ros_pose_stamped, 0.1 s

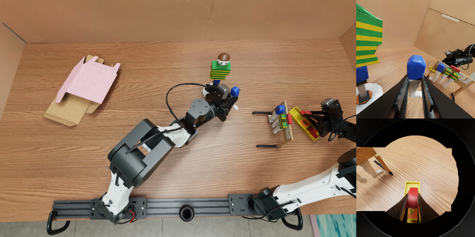R 323 -500 59, 67 42 -61, 54 -84 1, 18. L 373 -179 139, 52 -85 -6, -79 -51 34, 25. Camera 55 32 784, 35 -1 -94, -3 -100 0
right_pose: {position: {x: 0.3231, y: -0.4996, z: 0.0590}, orientation: {x: -0.861, y: -0.254, z: -0.424, w: 0.117}}
right_gripper: {position: 0.0184}
left_pose: {position: {x: 0.3729, y: -0.1787, z: 0.1386}, orientation: {x: 0.688, y: -0.242, z: 0.530, w: 0.432}}
left_gripper: {position: 0.0248}

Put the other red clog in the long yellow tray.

right_pose: {position: {x: 0.3256, y: -0.4929, z: 0.0456}, orientation: {x: -0.861, y: -0.255, z: -0.421, w: 0.129}}
right_gripper: {position: 0.0112}
left_pose: {position: {x: 0.3730, y: -0.1787, z: 0.1386}, orientation: {x: 0.688, y: -0.242, z: 0.530, w: 0.432}}
left_gripper: {position: 0.0177}
